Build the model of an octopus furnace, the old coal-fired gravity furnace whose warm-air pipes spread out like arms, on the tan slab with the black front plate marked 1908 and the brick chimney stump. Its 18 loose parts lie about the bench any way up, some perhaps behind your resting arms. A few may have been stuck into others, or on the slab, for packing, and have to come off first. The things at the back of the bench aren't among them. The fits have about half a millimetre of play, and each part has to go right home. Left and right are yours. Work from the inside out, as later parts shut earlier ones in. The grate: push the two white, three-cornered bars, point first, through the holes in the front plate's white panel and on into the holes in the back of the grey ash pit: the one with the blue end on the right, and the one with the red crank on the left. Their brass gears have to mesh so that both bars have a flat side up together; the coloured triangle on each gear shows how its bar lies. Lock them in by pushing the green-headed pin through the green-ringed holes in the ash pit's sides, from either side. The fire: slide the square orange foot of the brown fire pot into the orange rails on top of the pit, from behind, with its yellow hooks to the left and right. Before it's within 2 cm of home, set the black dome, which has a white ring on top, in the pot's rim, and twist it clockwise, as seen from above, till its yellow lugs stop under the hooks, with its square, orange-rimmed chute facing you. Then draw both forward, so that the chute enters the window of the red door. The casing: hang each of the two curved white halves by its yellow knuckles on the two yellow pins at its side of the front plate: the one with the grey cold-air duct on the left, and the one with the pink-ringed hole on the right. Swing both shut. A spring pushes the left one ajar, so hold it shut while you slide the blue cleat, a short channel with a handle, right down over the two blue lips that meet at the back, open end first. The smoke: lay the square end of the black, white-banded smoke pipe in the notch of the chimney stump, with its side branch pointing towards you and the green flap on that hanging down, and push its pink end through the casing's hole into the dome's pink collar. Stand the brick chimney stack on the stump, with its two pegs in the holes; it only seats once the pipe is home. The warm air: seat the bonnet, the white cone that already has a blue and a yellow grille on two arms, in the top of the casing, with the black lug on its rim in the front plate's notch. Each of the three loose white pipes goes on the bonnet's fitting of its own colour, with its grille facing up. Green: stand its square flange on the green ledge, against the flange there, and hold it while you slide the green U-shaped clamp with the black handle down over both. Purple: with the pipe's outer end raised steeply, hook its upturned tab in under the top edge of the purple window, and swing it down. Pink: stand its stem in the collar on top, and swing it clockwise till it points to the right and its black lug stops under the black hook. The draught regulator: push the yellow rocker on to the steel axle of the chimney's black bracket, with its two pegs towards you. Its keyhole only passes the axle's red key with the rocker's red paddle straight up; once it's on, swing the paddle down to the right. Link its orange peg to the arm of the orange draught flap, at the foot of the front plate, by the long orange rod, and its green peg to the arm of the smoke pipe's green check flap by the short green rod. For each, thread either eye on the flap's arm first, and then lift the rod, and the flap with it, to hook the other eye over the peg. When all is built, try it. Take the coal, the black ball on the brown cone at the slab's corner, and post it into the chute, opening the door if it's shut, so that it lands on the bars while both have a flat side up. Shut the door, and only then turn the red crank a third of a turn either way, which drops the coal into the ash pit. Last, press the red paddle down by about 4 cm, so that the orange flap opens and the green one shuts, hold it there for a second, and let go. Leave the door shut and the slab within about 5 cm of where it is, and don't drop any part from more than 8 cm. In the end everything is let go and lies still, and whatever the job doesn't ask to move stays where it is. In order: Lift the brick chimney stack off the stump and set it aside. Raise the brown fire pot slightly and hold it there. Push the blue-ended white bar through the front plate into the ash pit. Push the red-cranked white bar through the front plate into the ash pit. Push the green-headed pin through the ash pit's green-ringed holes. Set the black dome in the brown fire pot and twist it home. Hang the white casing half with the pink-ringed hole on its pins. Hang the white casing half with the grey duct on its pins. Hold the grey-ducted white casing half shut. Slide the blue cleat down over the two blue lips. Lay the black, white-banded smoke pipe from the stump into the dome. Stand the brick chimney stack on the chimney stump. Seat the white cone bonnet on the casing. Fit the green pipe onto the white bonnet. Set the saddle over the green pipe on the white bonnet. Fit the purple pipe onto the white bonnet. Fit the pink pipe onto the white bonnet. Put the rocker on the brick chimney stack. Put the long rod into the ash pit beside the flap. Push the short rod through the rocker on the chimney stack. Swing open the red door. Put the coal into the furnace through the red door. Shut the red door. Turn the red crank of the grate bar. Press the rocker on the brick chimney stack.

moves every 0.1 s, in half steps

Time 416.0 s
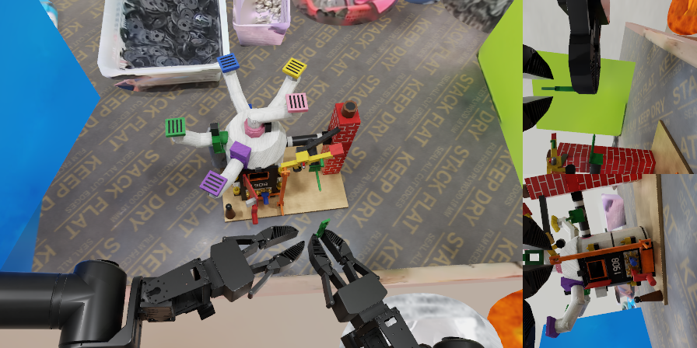C566 R530674301454510588412483456015e633634228 L521662296588518544454509588019e387622259

R538478502500502498490 L487510509485498489500
R559466506502506498490 L479518515481494485500
R561458506504506498490 L477520515477492485500
R559462508504506498490 L479520513479494485500
